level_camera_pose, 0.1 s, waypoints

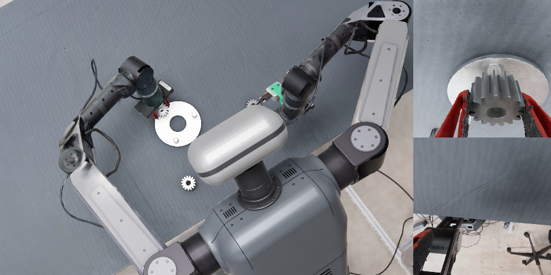R 228 1459 324, 3 98 -17, 81 7 58, 98. L -130 1544 379, 19 97 -18, 66 1 75, 42. Camera 1600, 0 98 19, 100 0 0
R557865331503598483581507558098 L467886345519597482566501575042

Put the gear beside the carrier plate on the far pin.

L468887345519597482567501575000
